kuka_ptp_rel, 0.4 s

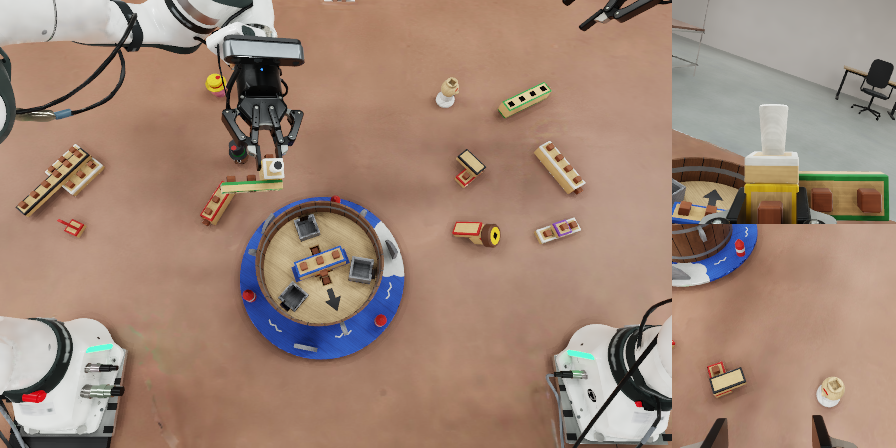R joints -8 10 6 -102 32 98 -121, 564 -405 331, -16 55 -82, 94 33 4, 55. L joints -18 42 -16 -84 -41 63 119, 304 116 272, -97 -16 -16, -21 93 30, 31. Camera 0 1 849, 32 1 -95, 1 -100 0

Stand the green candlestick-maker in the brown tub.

R: PTP_REL {A1 -4.66, A2 17.06, A3 -0.91, A4 15.68, A5 -1.50, A6 -5.74, A7 -6.71}
R: GRIP(55.3)
L: GRIP(0.4)
